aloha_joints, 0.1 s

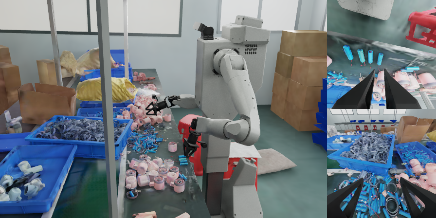R joints 30 -4 -3 126 -5 -27 1, 453 -251 206, 93 0 -36, 0 -100 0, 89. L joints 5 61 -68 -130 -84 -1 72, 235 184 67, 30 6 -95, -21 98 -1, 22. Camera 546 1735 947, -10 -93 -34, -99 11 0
[0.083, 1.070, -1.181, -2.275, -1.474, -0.020, 1.251, 0.24, 0.520, -0.065, -0.060, 2.194, -0.082, -0.477, 0.017, 0.99]

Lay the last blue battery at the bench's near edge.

[0.084, 1.057, -1.161, -2.269, -1.442, 0.012, 1.263, 0.37, 0.520, -0.065, -0.060, 2.194, -0.082, -0.477, 0.017, 0.99]
